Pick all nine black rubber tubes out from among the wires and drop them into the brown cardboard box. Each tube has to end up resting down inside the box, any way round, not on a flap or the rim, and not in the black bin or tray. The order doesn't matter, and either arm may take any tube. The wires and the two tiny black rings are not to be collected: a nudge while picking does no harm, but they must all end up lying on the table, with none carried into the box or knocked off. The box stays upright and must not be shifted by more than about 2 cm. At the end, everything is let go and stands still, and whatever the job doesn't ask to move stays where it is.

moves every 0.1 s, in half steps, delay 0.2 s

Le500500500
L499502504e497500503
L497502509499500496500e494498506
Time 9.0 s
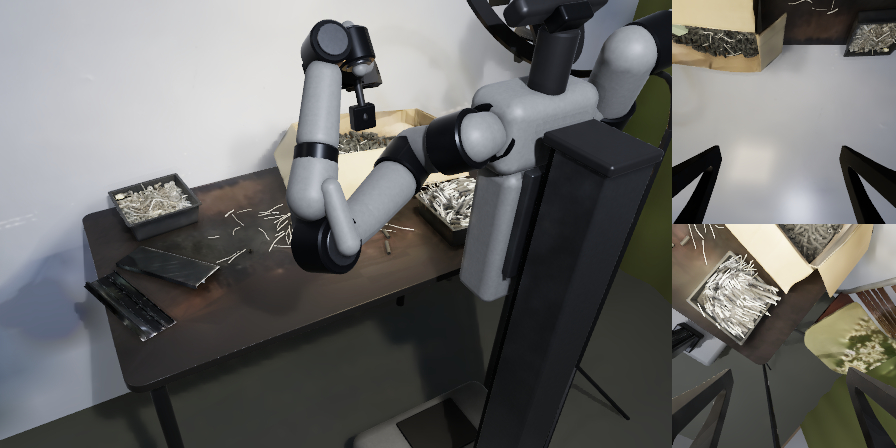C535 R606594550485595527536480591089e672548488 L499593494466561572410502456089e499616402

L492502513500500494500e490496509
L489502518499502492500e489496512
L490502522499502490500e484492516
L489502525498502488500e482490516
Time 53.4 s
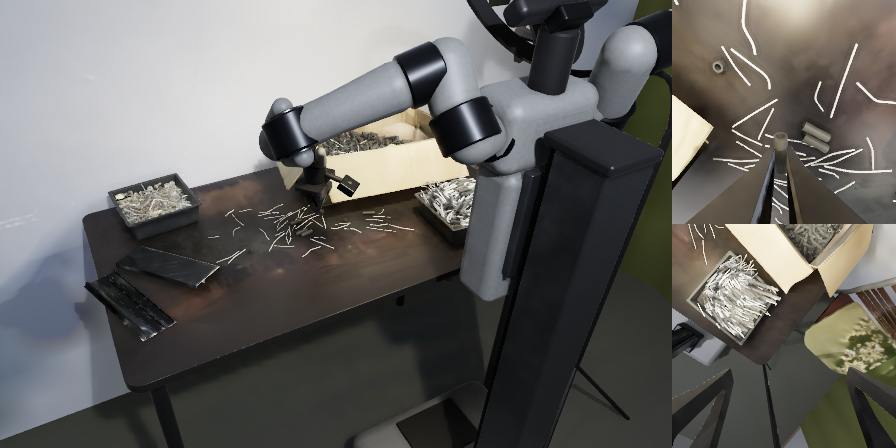C535 R606594550485595527536480591089e672548488 L490689530503600508460508409009e485594448

L501390535503498503500
L512382568509484503500
L520388586511472503500
L531420608513468502500
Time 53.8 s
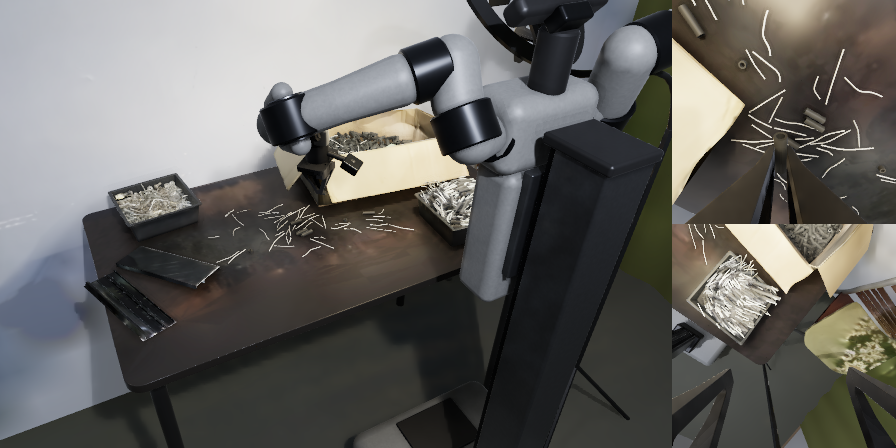C535 R606594550485595527536480591089e672548488 L492673533503600507464508407009e485588447

L545444626515468501500
L552484634513466500500
L547516630513464500500
L544544614511470501500
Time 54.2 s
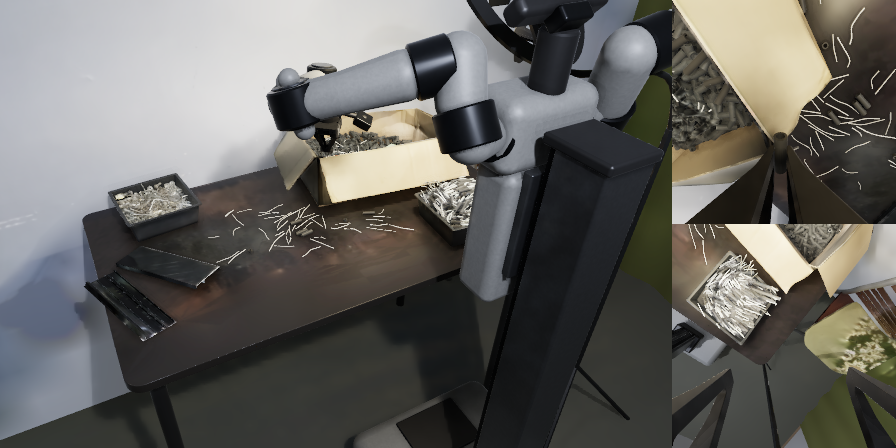C535 R606594550485595527536480591089e672548488 L497657555497599517487516402009e487587458

L542558598510474499500
L531556574508480499500e546562563
L522548556508486499500
L514528529504494499520
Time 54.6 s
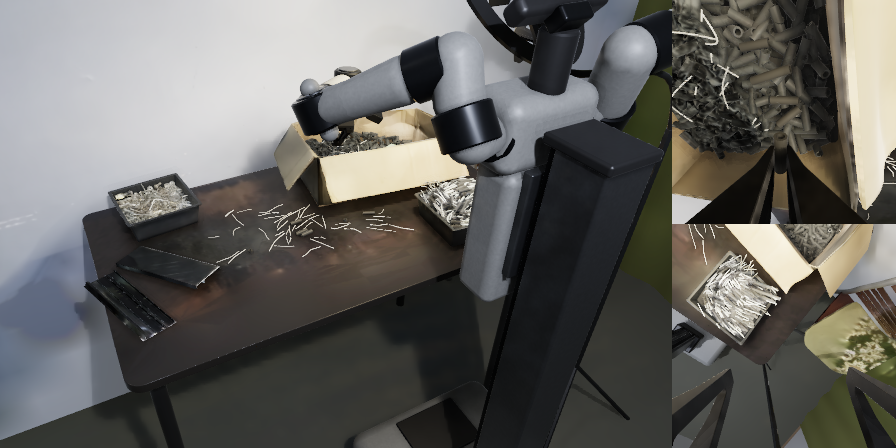C535 R606594550485595527536480591089e672548488 L503665575492597521509522403009e495598476

L504512511502498499520
L494500508503500501513
L492496507
L494496506
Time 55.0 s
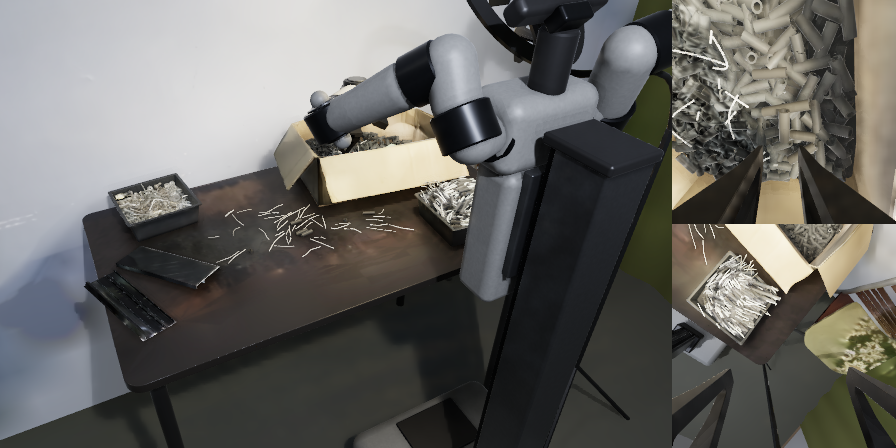C535 R606594550485595527536480591089e672548488 L507672580493597522513522403027e500604481

L496496508
L496496506
L495498504
hold
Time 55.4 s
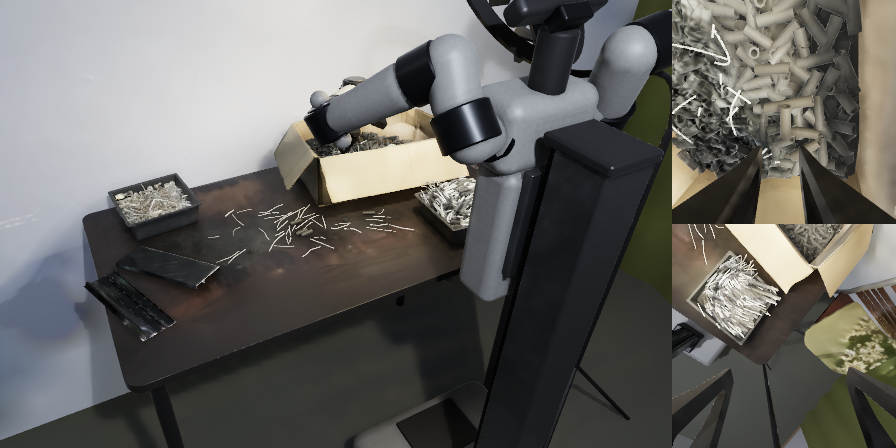C535 R606594550485595527536480591089e672548488 L506672580492597522514523404027e500604481

hold
hold
hold
L489478485501496496500
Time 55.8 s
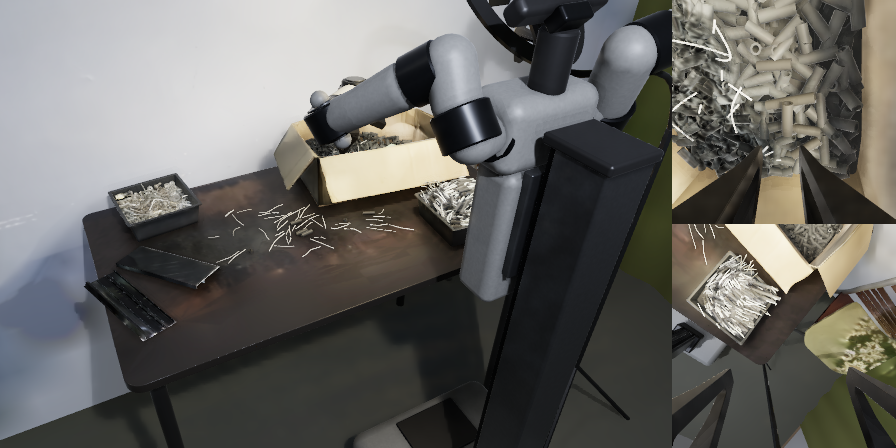C535 R606594550485595527536480591089e672548488 L505672580492597522514523404027e499604480

L477458469501492491500
L452444444500486487500
L437444424497482484500
L425462405495478478500
L418476398494476477500
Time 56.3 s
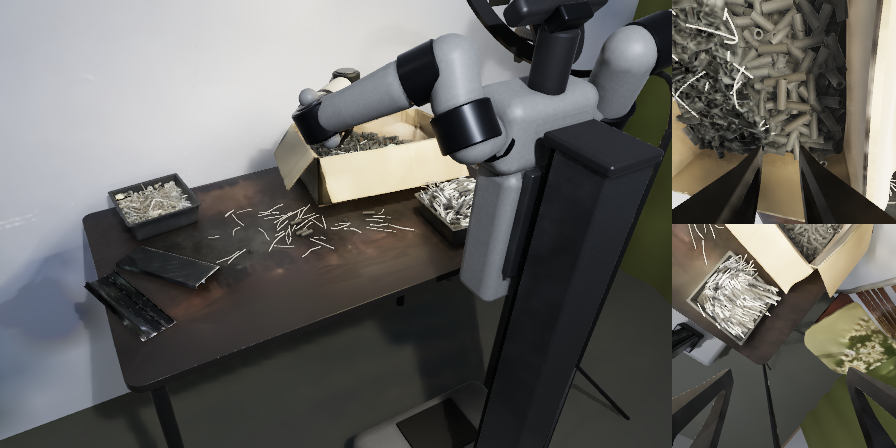C535 R606594550485595527536480591089e672548488 L501663574498597525520525405027e493600472

L415500395496474476500
L420528391494476475500
L430556395495476472500
L435568403497476472500
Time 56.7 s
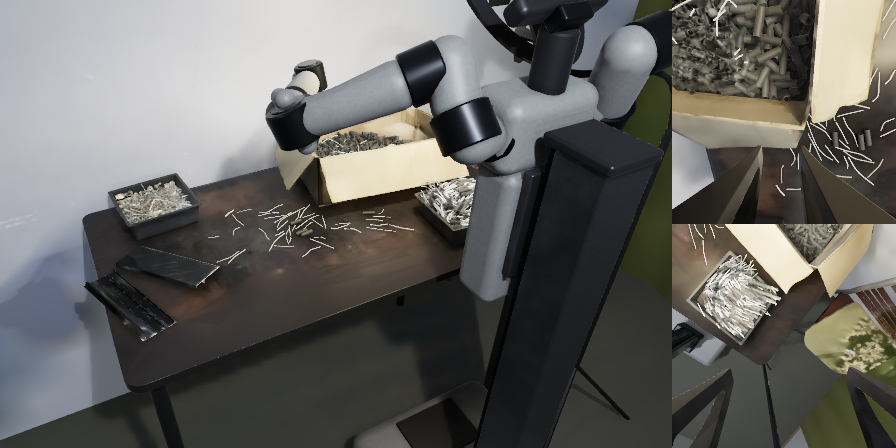C535 R606594550485595527536480591089e672548488 L487655559508596526537521409027e485594456

L448588418496478474500
L456604428496480474500
L477614449496482476500
L493618465497482478500
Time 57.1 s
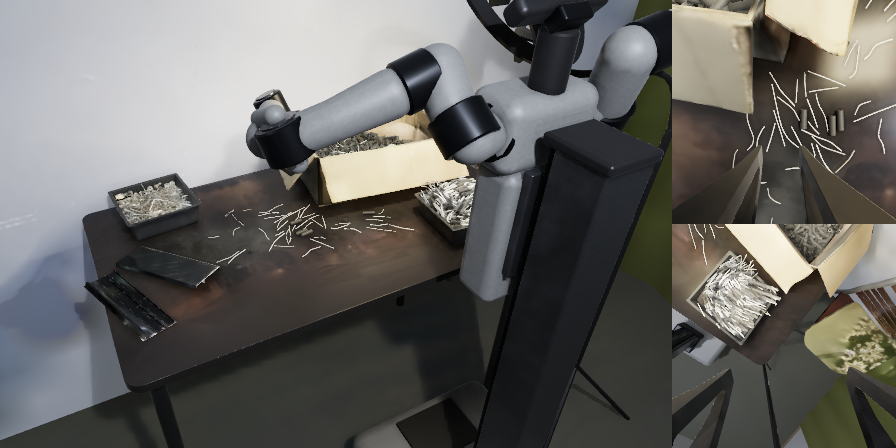C535 R606594550485595527536480591089e672548488 L473666541521594527554512416027e482595442

L512596492499488484500
L531578511498494488500
L531556519500498494500
L523542520
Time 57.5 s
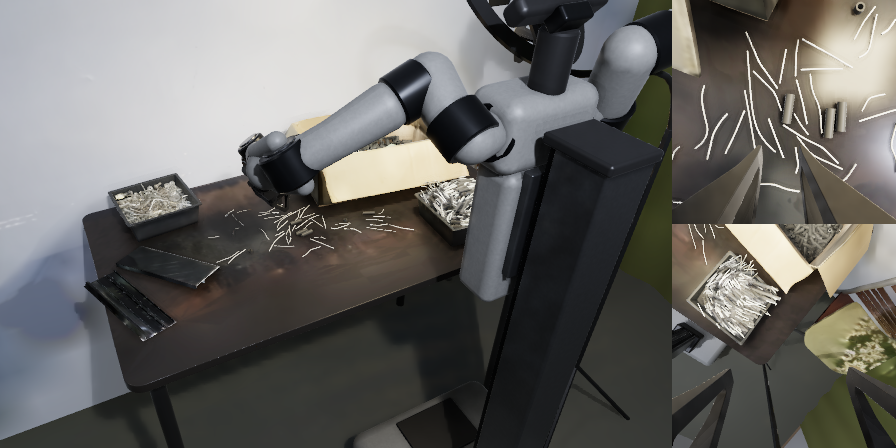C535 R606594550485595527536480591089e672548488 L469690533531591528565501424027e484606442

L511522509
L504508501
hold
hold
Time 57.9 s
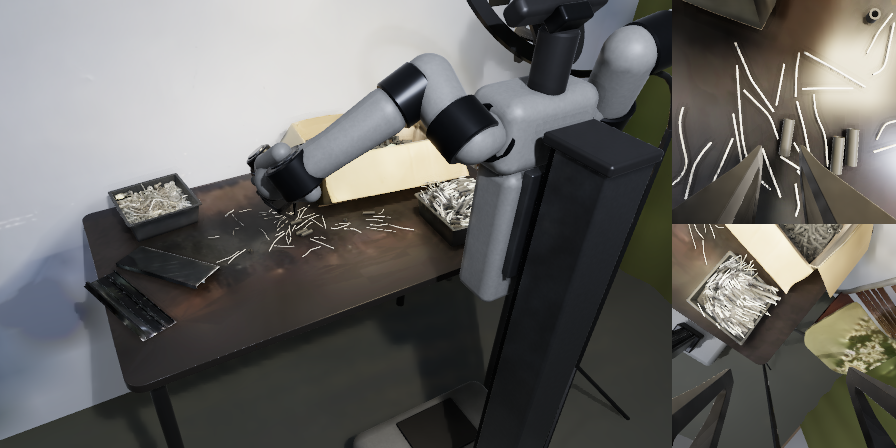C535 R606594550485595527536480591089e672548488 L473697536532590529565501424027e485612445

L504502501
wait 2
L506510498
L510520497
L511524496
L512524498
L509520501
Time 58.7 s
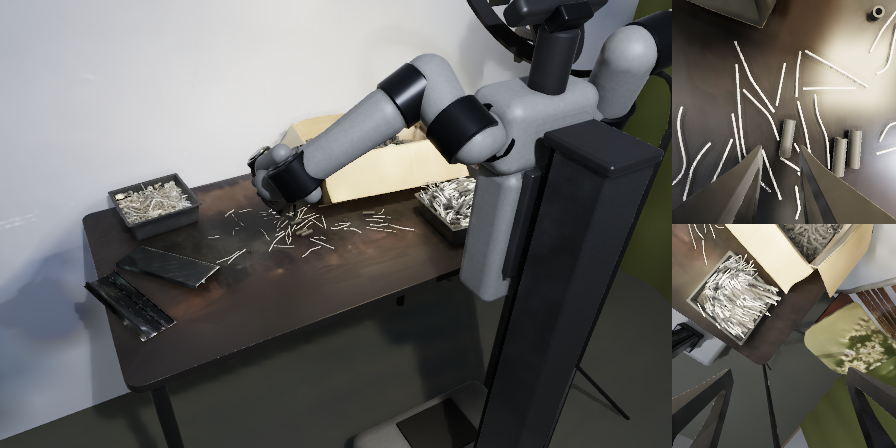C535 R606594550485595527536480591089e672548488 L473698536532590529565502424027e486613445

L507518502
L507514502
L506510500
L504506499500502500480
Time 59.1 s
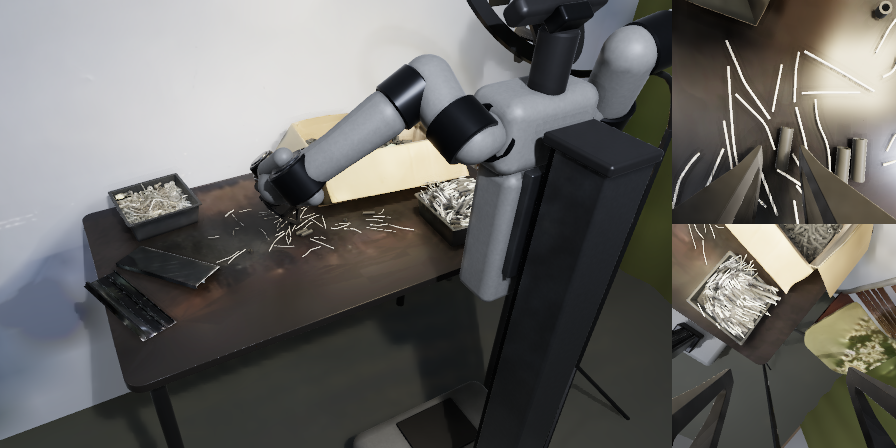C535 R606594550485595527536480591089e672548488 L474701537532590529565501424027e486615446

L501506497500502500480
L501506496497500499491
L501506496
L501506496
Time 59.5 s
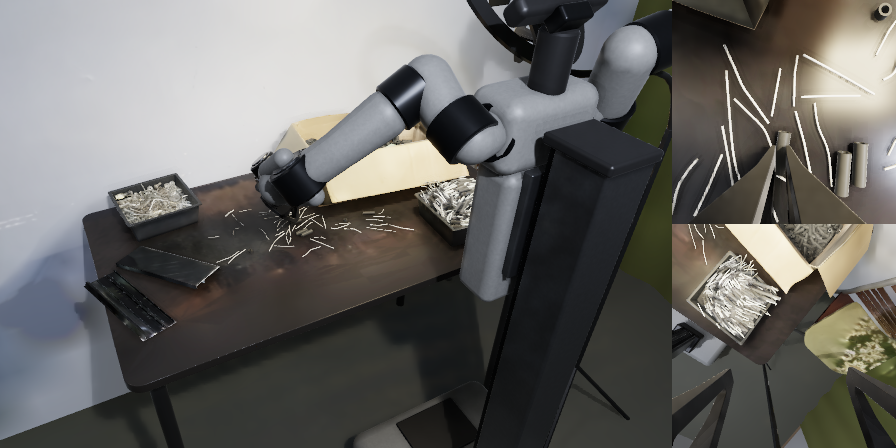C535 R606594550485595527536480591089e672548488 L475701537532590529564502424007e486615446

L501506496
L492482490
L484458482
L472434473
L467420471
L480446483
